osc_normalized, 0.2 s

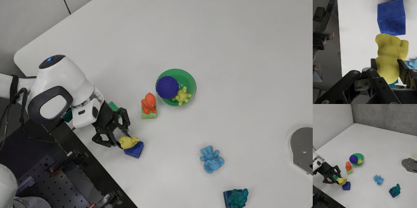R 360 -11 152, 5 -63 -77, 99 14 -5, 37. Camera 280 -245 1082, 24 26 -94, 72 -69 0

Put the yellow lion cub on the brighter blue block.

[-0.013, 0.011, -0.066, -0.078, 0.005, -0.007, 1.00]
